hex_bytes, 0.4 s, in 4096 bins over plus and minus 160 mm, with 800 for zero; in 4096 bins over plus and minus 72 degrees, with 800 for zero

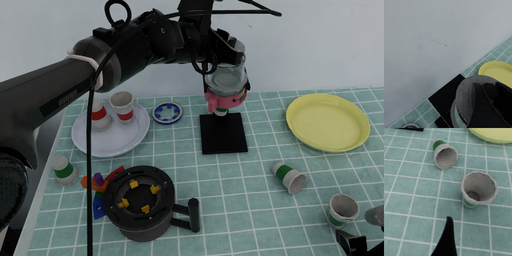R 256 509 233, -18 66 73, 97 2 22, 73. L 44 319 505, 58 42 69, 77 -1 -64, 19. Camera 586, -3 73 68, 100 4 0

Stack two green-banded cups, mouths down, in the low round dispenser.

89B80D95E7C97D781D41E7A181E8468027E8805F23
